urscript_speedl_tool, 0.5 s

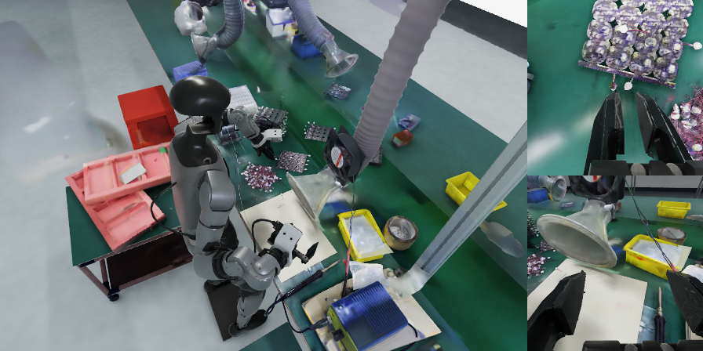R 101 729 440, 63 25 73, 75 3 -66, 80. L 33 874 886, 54 84 -1, -2 0 -100, 16. Camera 892, 0 74 67, 100 0 0

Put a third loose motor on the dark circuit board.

speedl(in_tool([0.000, 0.000, 0.000, 0.00, 0.00, 0.00]), a=5) # right
rq_move(0) # right
speedl(in_tool([-0.182, 0.030, -0.126, 0.00, 0.00, -0.01]), a=5) # left
rq_move(202) # left
